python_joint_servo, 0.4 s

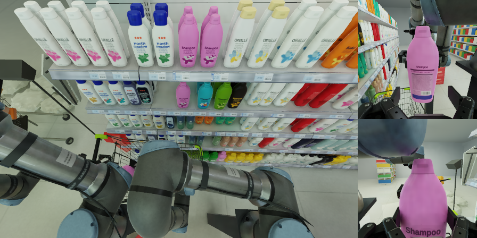R joints -6 -160 -122 100 88 0, 199 268 19, 13 99 -3, 99 -13 0, 78. L joints -19 -123 -132 -94 78 -183, 209 336 -4, -13 -97 -19, -99 13 0, 87. Camera 68 2 755, 52 4 -85, 4 -100 -2
right.servo_j([-0.099, -2.796, -2.122, 1.742, 1.538, 0.000])
right.gripper.move(0.078)
left.servo_j([-0.335, -2.149, -2.296, -1.639, 1.368, -3.186])
left.gripper.move(0.087)

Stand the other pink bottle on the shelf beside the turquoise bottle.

right.servo_j([-0.131, -2.737, -2.090, 1.610, 1.332, 0.051])
right.gripper.move(0.038)
left.servo_j([-0.335, -2.149, -2.298, -1.637, 1.368, -3.186])
left.gripper.move(0.088)
